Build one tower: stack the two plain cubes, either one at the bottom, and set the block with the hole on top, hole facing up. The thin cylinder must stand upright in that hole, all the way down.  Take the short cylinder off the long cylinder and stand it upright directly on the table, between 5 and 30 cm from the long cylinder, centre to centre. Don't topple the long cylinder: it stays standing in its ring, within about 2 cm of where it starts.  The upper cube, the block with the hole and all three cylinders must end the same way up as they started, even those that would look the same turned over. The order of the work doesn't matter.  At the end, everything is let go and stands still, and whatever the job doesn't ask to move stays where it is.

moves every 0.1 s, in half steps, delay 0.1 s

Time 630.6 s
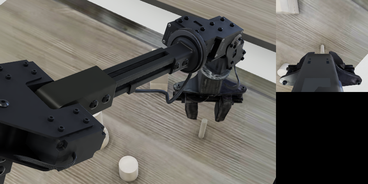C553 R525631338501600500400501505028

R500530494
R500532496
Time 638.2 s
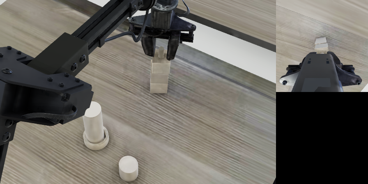C553 R509624363500600500402500519020

R500474498502502500527
R504442496502502498527
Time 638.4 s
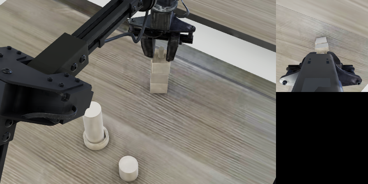C553 R509624363500600500402500519033

R499418486502502498514
R496404476
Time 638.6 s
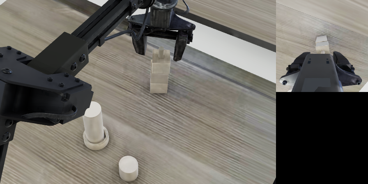C553 R508622362499600498402500519046

R490424467
R484450465
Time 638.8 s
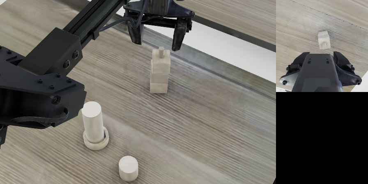C553 R507613360500600499402500519047

R488476475
R497494490
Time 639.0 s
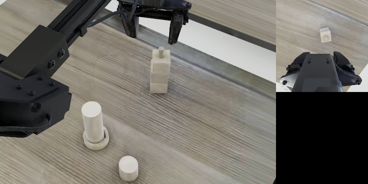C553 R505608357500600500402500519047

R500496496
R502496496
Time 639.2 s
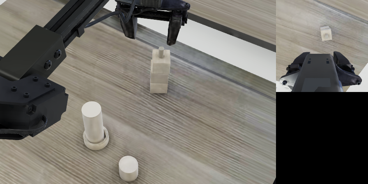C553 R505608357500600500402500519047

R500496496
R502496496
R500498496
hold
R502496498
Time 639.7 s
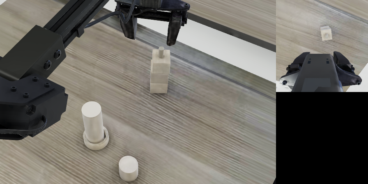C553 R505608357500600500402500519047

hold
hold
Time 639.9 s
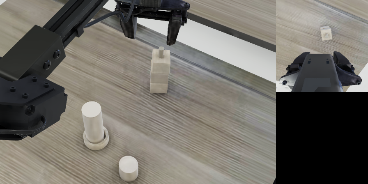C553 R505608357500600500402500519047

hold
hold
